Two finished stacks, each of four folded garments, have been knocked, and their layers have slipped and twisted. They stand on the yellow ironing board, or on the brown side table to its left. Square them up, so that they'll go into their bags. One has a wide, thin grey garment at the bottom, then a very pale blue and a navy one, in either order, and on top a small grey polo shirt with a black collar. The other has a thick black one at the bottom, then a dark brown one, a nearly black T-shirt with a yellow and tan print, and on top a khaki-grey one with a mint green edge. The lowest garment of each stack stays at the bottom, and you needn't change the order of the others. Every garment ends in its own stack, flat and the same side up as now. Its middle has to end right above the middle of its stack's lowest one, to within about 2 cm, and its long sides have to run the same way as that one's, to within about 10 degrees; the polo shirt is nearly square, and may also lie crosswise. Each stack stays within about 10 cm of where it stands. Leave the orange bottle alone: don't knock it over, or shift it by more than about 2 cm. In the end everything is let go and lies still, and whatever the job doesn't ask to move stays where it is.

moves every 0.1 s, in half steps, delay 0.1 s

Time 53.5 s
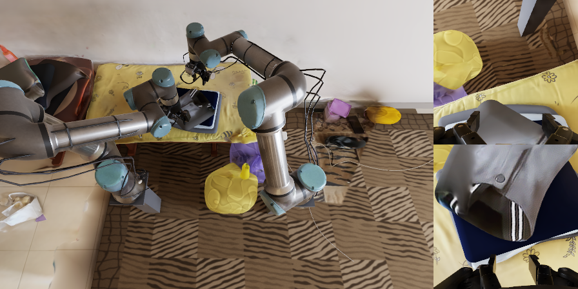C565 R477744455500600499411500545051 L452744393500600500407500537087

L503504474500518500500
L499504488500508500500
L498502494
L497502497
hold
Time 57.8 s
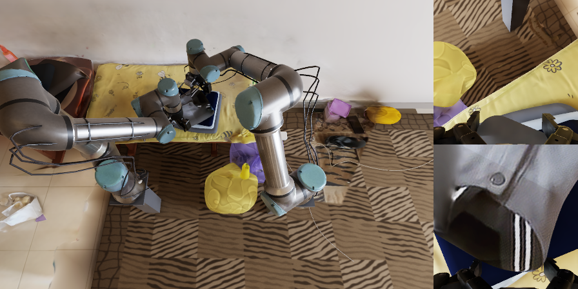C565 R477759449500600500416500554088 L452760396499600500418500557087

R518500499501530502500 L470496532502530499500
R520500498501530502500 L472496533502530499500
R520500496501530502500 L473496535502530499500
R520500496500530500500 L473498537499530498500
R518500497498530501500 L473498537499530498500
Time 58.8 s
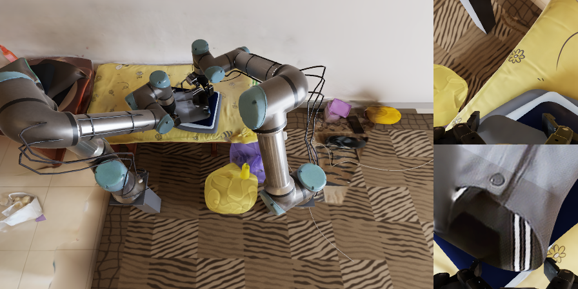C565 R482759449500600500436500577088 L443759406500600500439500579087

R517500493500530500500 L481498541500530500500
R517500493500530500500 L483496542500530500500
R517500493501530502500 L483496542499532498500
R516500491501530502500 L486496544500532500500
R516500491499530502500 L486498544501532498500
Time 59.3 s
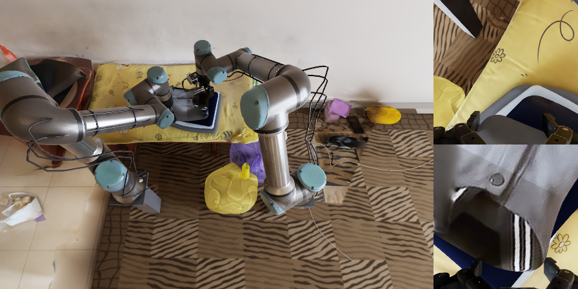C565 R485759448500600500449500586088 L439759411499600500452500588087

R516500489499530502500 L488498543502530499500
R516500489498530501500 L488498545502530499500
R514500490500528500500 L491498540502526499500
R512500490500524500500 L494498535500524500500
R508504493500518500500 L498500528499518498500
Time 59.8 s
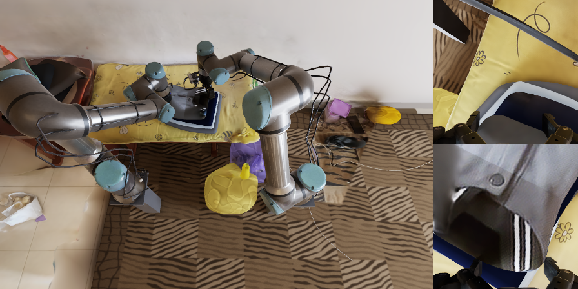C565 R488759446500600500463500593088 L437759417499600500466500594087

R505506496501512502500 L500504521499514498500
R501508498501508502500 L502506514499508498500
R499510498 L504508507
R504506501 L499506504
R509504504 L494502500
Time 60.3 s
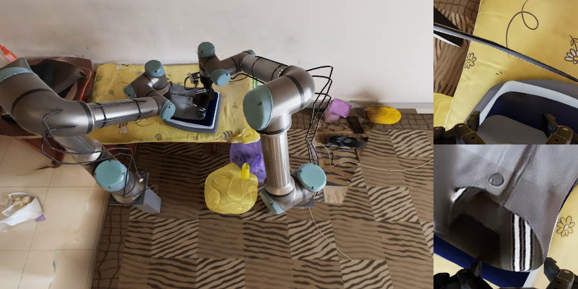C565 R489760446500600500469500595088 L436760420500600500472500596087

R513486502 L489484499
R516468504 L486468496
R516444504 L486442496
R513426502 L489424497
R509410504 L494410500
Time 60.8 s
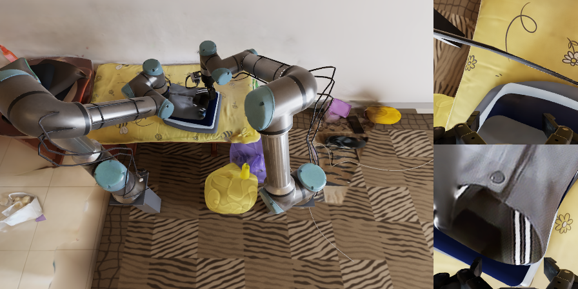C565 R490757446499600500469500595088 L434757420500600500472500596087

R507404502 L496402499
R505424503 L498422499
R504446501 L498446501
R502468501 L498468501
R502484501 L500482500
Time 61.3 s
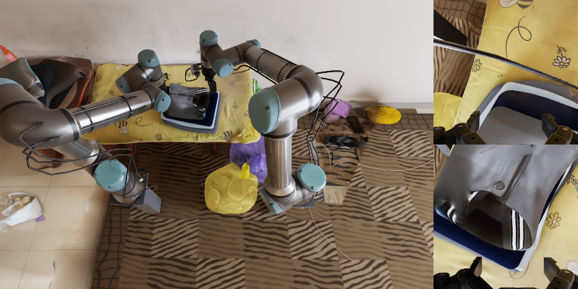C565 R491745446499600500469499595088 L434745419500600500472500596087

R501492502 L500490500
L500494500
hold
hold
hold
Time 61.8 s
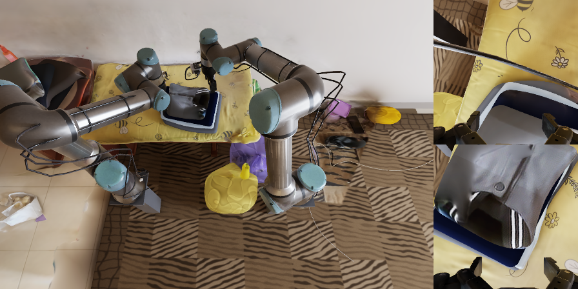C565 R491744447499600500470499595088 L434744419500600500472500596087

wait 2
L499500504500498500500
L492494517500490500500
L481486535500478500500
L467476558500462500500
L449464582500444500500
L427452605500428500500
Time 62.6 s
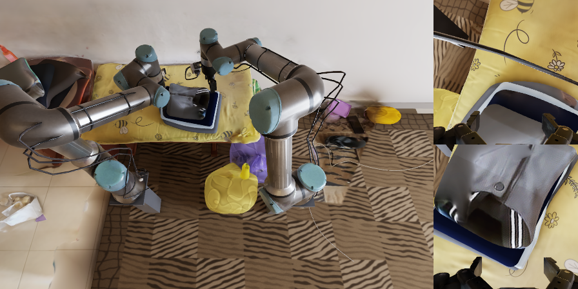C565 R491743447499600500470499595088 L432742423500600500465500594087

L402442627500412500500
L373434643500398500500
L343428654500384500500
L310422662500372500500
L344440623500398500500
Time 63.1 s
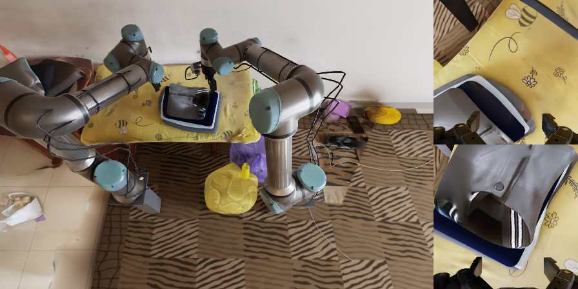C565 R491744447499600500470499595088 L416733442500600501427500568087

L317438622500392500500
L284434617500384500500
L323448592500406500500
L281442591500392500500
L243438582500380500500
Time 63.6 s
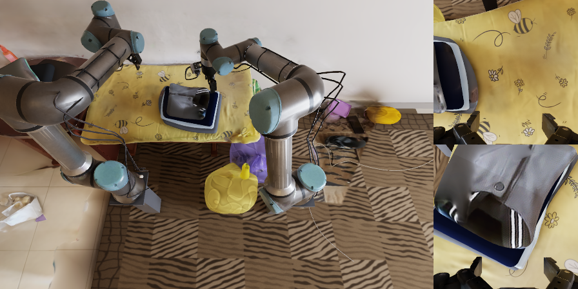C565 R491744447499600500470499595088 L389723461500600501401500517087

L286452560500402500500
L242446553500386500500
L208444534500376500500
L260456520500400500500
L221452500500386500500
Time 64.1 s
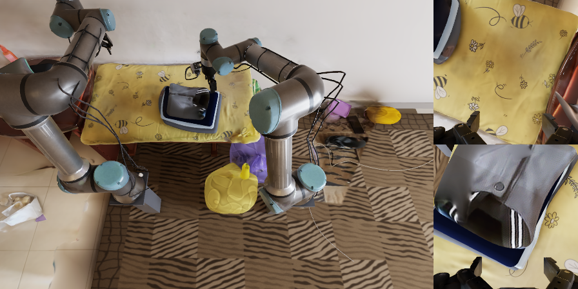C565 R491744447499600500470499595088 L348713471500600501411500455087

L294466494500416500500
L250462473499400498500
L214458448499386498500
L265466452499406498500
L232464424500394500500
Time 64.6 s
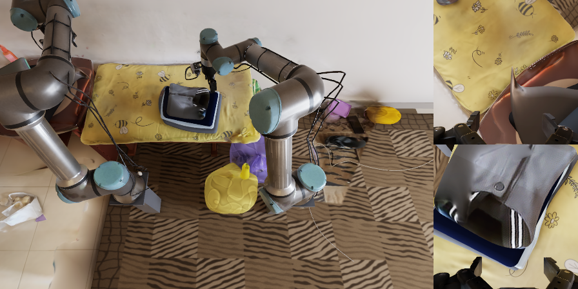C565 R491744447499600500470499595088 L315708469499600501441501420087

L305476438500422500500
L274474412500410500500
L253472383500398500500
L297478399500418500500
L282478374500408500500
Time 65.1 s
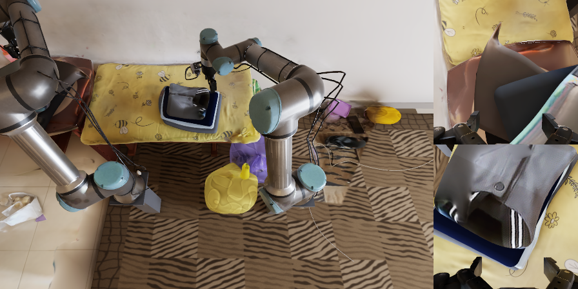C565 R491744447499600500470499595088 L280703458499600501485501401087

L283480355499406498500
L330484381499426498500
L327486365499422498500
L336486359500424500500
L342488351500424500500
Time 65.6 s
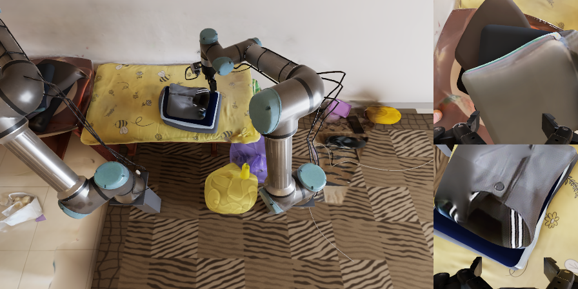C565 R491744447499600500470499595088 L248699437499600501532501405087

L355490355500428500500
L381492372500440500500
L414496404500454500500
L444500437500470500500
L468502463500482500500
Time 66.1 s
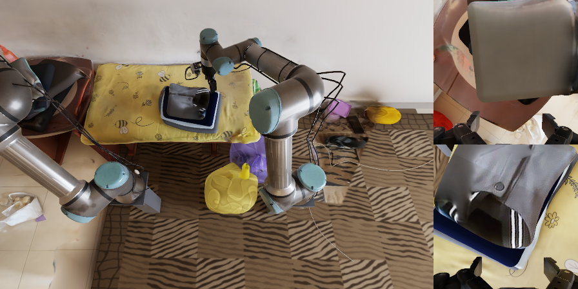C565 R491744447499600500470499595088 L230697419499600501559501419087

L484504482500492500500
L491504492
L497504497
L498504499
hold
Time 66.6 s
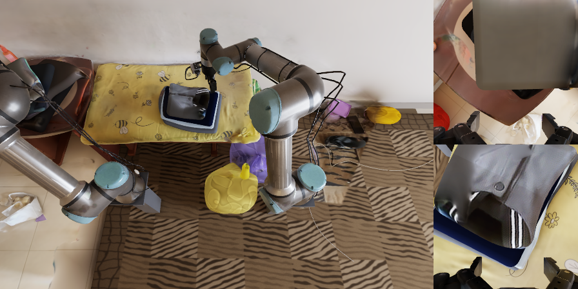C565 R491744447499600500470499595088 L228697416499600501563502423087

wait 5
L502512499499498498500
L502524499
L503536497499496498500
L503536497
L503536497
L503536497
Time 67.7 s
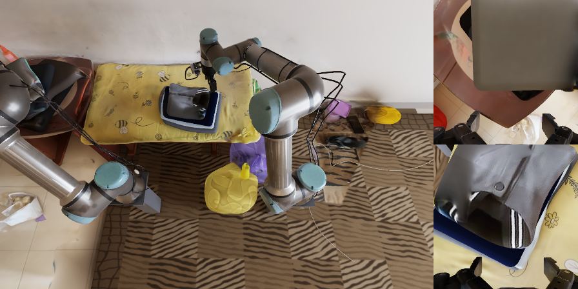C565 R491744447499600500470499595088 L227702416499600500564501423087

L502538499
L502536499
L502538499
L502538499
L502540499
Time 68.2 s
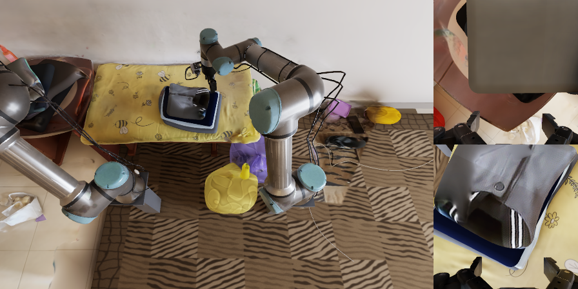C565 R491744447499600500470499595088 L228708416500600500565500424087

L502536499
L502538499
L502540499
L502542499
L502538499
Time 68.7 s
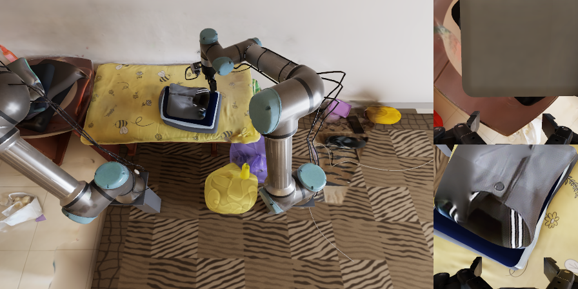C565 R491744447499600500470499595088 L228714416500600500565500424087

L502534499
L502532501
L505526503
L507520504
L513510509
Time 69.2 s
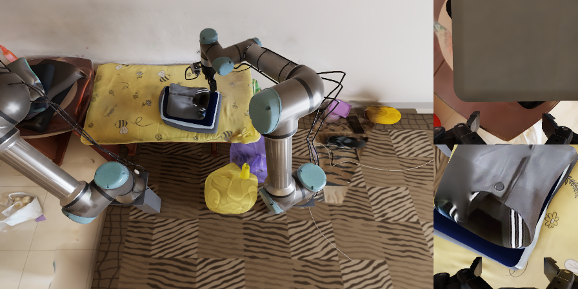C565 R491744447499600500470499595088 L228720415500600500565500424087

L518502513
L522496519
L523492520
L521492527502506499500
L518492532502514499500
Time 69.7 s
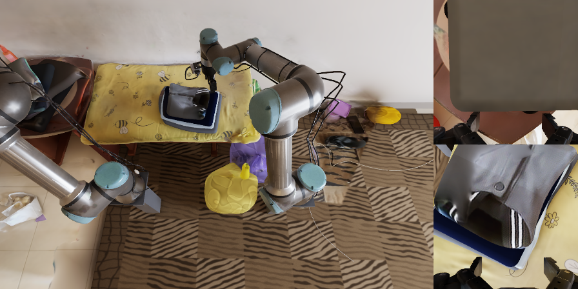C565 R491744447499600500470499595088 L230721417500600500565500424087

L515492537502520499500
L514492542500526500500
L512494542500528500500
L513496544500530500500
L513496544500530500500
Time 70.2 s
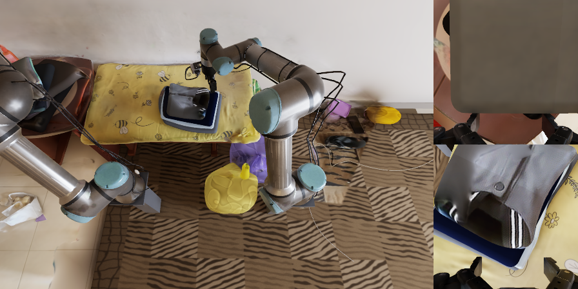C565 R491744447499600500470499595088 L232720423500600501557501418087

L515496544500530500500
L517496543500530500500
L517496543500530500500
L518496541500530500500
L519498538502528499500
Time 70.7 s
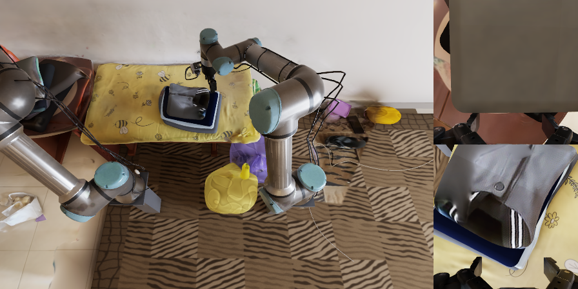C565 R491744447499600500470499595088 L234720429500600501544501410087

L515498531502522499500
L517498528502520499500
L516498527500520500500
L516498527500520500500
L513498521500516500500
